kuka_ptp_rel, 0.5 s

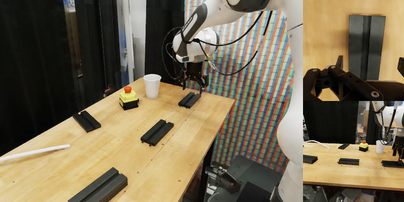R joints -28 31 -10 -103 5 134 -136, 525 -403 52, -1 -3 -100, -99 -13 1, 88. Camera 66 455 508, 57 -67 -47, -76 -65 0

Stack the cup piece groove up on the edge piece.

PTP_REL {A1 -0.72, A2 4.19, A3 0.76, A4 0.40, A5 0.81, A6 3.79, A7 -0.80}
GRIP(88.1)
